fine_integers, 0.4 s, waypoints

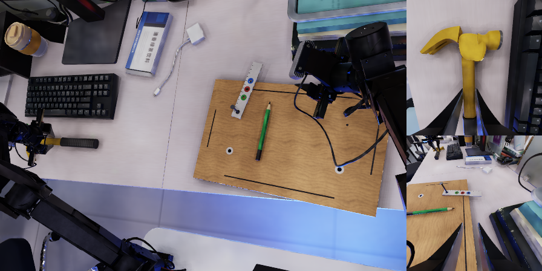R 449 -11 73, 20 84 -50, 97 -23 1, 27. L 284 751 19, 4 27 -96, 100 0 4, 22. Camera 156 -177 830, 18 44 -88, 14 -90 -42
44885,-1129,7303,-17899,-14264,-10375,2682,28418,75057,1940,-20879,-20992,-3286,2248

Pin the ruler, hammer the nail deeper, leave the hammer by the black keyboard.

44884,-1129,7296,-17919,-14244,-10364,2800,27534,74621,1603,-20634,-21075,-2691,0
